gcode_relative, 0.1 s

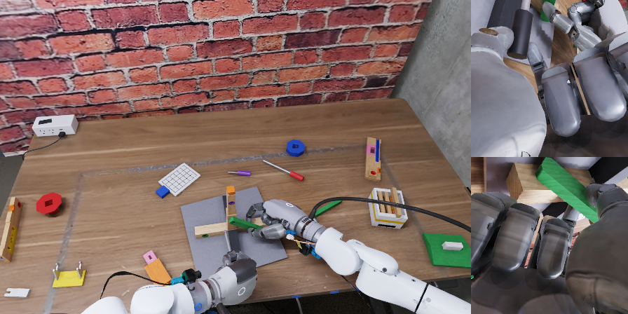R 473 -37 51, 5 66 -75, -100 10 1, 9, tips -51 -156 226, -50 -172 227, -26 -147 132, -5 -150 127, 11 -158 120. L 359 23 88, 87 0 -50, 6 -99 10, 16, tips -69 156 214, -69 180 215, -34 149 119, -14 153 120, 4 157 115. Camera 41 66 873, 64 -10 -76, -15 -99 0

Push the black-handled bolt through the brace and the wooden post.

T1 G91 G1 X0.0 Y0.0 Z0.0 A0.0 B0.0 C0.0 S0.0
T2 G91 G1 X-0.9 Y-2.8 Z0.4 A0.3 B-0.4 C-0.6 S0.0
